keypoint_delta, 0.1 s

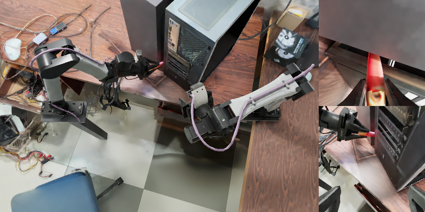R 115 757 281, -38 51 77, 90 0 44, 74. L -21 882 486, 87 35 34, 26 -92 30, 19. Camera 979, -1 95 30, 100 1 0

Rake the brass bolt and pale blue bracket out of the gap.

R500500500496500498504500502 L489499492492525495501490505
